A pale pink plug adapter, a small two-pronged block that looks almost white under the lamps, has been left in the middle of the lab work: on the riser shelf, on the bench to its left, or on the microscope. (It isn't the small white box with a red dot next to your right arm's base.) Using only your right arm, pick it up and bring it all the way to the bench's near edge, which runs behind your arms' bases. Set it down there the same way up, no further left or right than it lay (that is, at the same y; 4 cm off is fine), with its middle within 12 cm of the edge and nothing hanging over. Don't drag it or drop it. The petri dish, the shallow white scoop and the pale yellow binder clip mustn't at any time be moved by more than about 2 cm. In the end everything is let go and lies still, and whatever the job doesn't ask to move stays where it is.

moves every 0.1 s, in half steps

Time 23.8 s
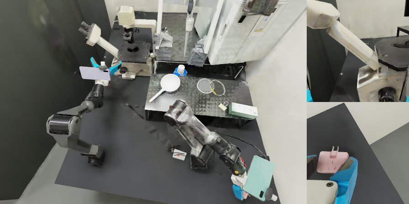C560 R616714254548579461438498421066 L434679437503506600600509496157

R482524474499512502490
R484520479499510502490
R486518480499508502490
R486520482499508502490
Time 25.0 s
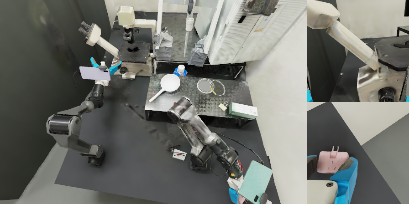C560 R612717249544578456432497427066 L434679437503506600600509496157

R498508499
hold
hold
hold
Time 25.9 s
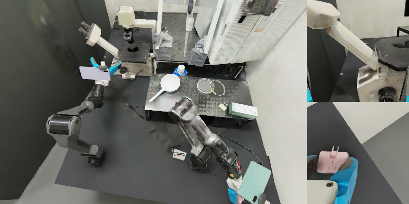C560 R612720249544579456432497427066 L434679437503506600600509496157

R500514500
R500514500
R500514500
R501514498
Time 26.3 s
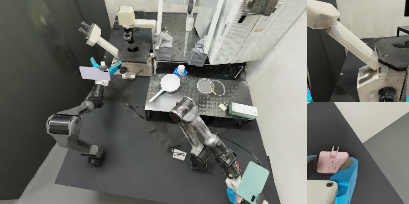C560 R612722249544579456432497427066 L434679437503506600600509496157

R501514498
R503514499
R502514501
R502514501
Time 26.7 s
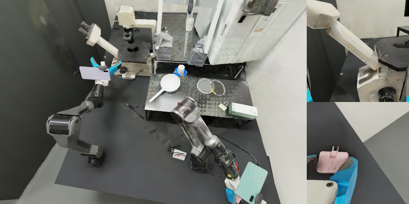C560 R612725249544578456432497427066 L434679437503506600600509496157

R502508501
R502506501
R499506504
R498506506
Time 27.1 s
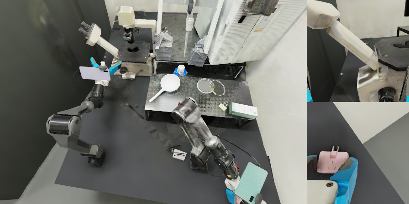C560 R613725248544578455432497427066 L434679437503506600600509496157

R498506506
R498506506
R498506506
R498506506
R498506506
R496506505
R497504503
R500500500
hold
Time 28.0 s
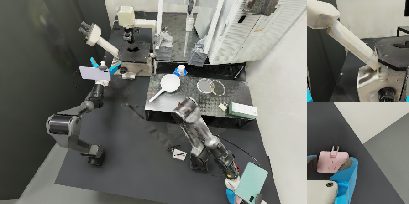C560 R613725248544578455432497427066 L434679437503506600600509496157

hold
hold
R500500500500500500535
R499500502500500500535
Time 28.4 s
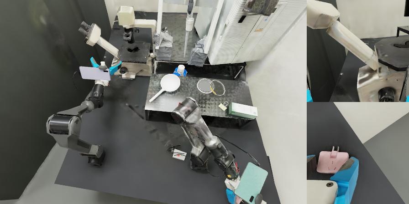C560 R613725248544578456432497427081 L434679437503506600600509496157

R499500502500500500529
R500498500498500499508
R501496498
R501496496
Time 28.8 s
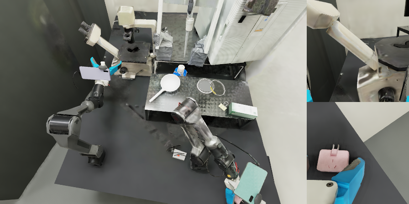C560 R612726249544579456432497427099 L434679437503506600600509496157

R501494496
R498482499
R494472504
R484450513
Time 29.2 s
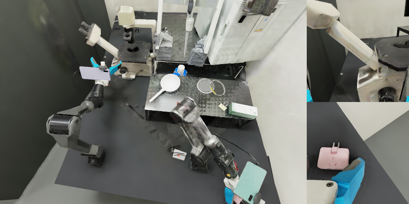C560 R611725250543579457432497427099 L434679437503506600600509496157

R480428518
R471416525
R462414533
R471442525
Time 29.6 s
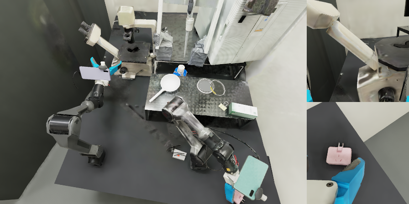C560 R607713254544578456432497427099 L434679437503506600600509496157

R482468513
R495486502
R501488498
R505484498
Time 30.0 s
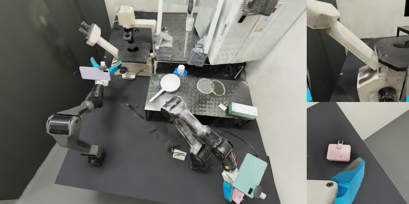C560 R605712255543579456432496427099 L434679437503506600600509496157

R505484498
R505486498
R503492499
R503496499
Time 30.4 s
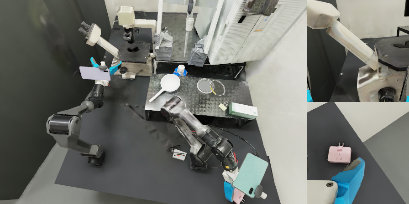C560 R606710255544578455432496427099 L434679437503506600600509496157

hold
hold
hold
hold
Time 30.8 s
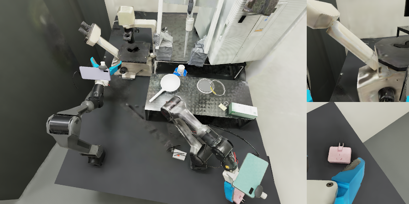C560 R606710255544578455432496427099 L434679437503506600600509496157

hold
hold
hold
hold
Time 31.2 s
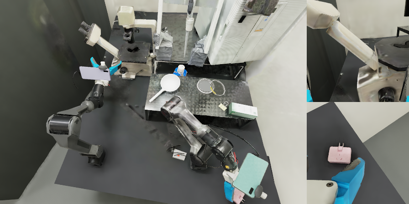C560 R606710255544578455432496427099 L434679437503506600600509496157

hold
hold
hold
hold
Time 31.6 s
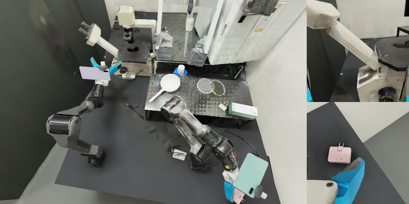C560 R606710255544578455432496427099 L434679437503506600600509496157

done
